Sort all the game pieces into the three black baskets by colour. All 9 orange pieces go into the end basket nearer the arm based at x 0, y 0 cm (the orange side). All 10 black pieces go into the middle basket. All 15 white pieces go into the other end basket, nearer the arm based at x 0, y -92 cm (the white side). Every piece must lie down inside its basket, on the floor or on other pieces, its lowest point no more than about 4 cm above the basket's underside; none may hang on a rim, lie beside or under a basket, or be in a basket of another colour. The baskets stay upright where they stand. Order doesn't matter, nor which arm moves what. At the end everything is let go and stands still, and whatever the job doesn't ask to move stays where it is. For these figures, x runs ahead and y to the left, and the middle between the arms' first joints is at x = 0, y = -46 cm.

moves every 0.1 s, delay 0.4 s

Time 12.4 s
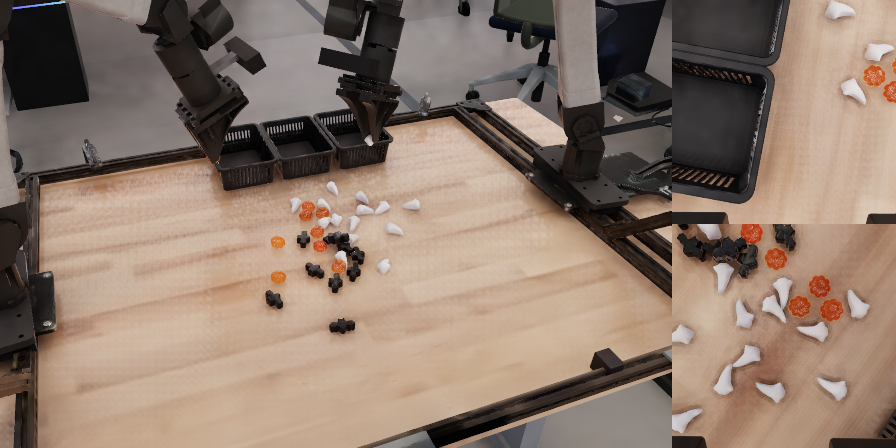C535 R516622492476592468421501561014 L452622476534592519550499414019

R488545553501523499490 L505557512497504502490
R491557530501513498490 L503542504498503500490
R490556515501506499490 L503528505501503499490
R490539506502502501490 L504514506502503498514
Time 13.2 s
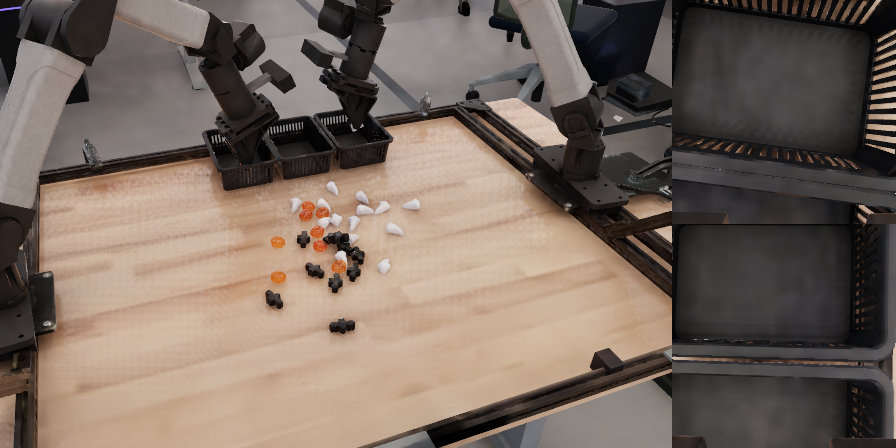C535 R512638530467593483465505593014 L460642499534593516547498412020

R498499501 L501454504503502498500
R498477501502500501500 L501431497503504498500
R496454503503500503500 L503412493504507497500
R499432499503503503500 L510424463503514497500
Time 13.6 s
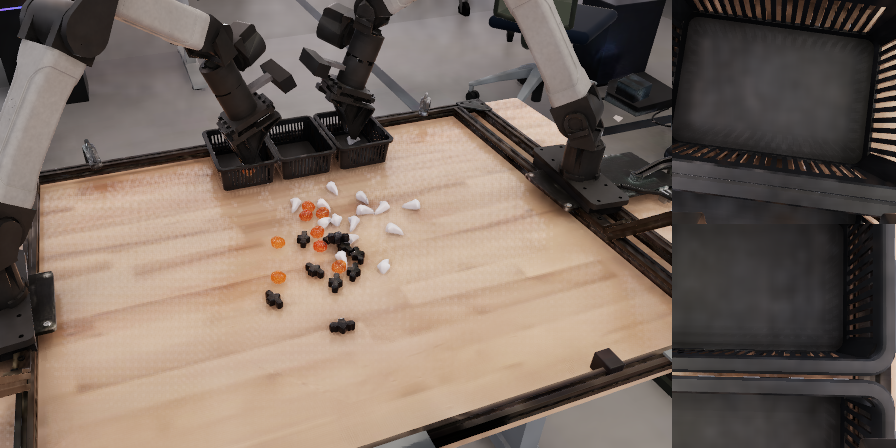C535 R510641531464592485465502594028 L461642500535592517546499411030

R499413496504506505500 L516447434501521499500
R505424470504519505505 L526478411499529501507
R511447444502531504505 L534499404498535502507
R517480420498545500510 L533507411498536501507
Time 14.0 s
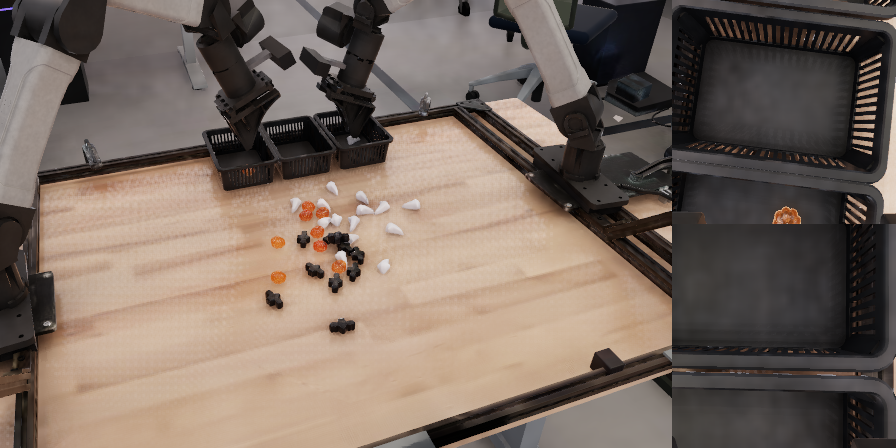C535 R510639530465592484465503594026 L461628500537591518545500411030

R517502414496556499506 L530506419500536500500
R514509421497565500510 L530500425502535497505
R512507427500571502506 L533496426503534496500
R507503433502567506508 L534499427503530496500
